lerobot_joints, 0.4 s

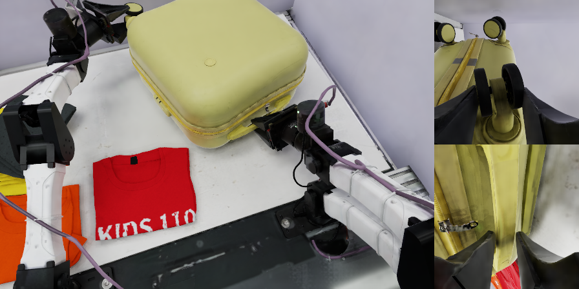R joints 1 41 7 1 -7 81, 256 -242 75, 84 14 -52, -49 -17 -85, 23. L joints -13 161 143 20 41 -91, 653 19 195, 59 -81 3, -2 2 100, 50. Camera -117 -8 719, 47 -15 -87, -31 -95 -1
{"right_j1.pos": 1.1, "right_j2.pos": 40.7, "right_j3.pos": 7.5, "right_j4.pos": 1.4, "right_j5.pos": -7.2, "right_j6.pos": 80.9, "right_grip.pos": 25, "left_j1.pos": -12.8, "left_j2.pos": 160.8, "left_j3.pos": 142.7, "left_j4.pos": 20.4, "left_j5.pos": 41.1, "left_j6.pos": -91.1, "left_grip.pos": 56}

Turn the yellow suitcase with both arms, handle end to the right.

{"right_j1.pos": -4.5, "right_j2.pos": 42.3, "right_j3.pos": 7.8, "right_j4.pos": 3.1, "right_j5.pos": -12.8, "right_j6.pos": 76.3, "right_grip.pos": 0, "left_j1.pos": -12.4, "left_j2.pos": 152.5, "left_j3.pos": 125.1, "left_j4.pos": 27.6, "left_j5.pos": 40.0, "left_j6.pos": -90.8, "left_grip.pos": 22}
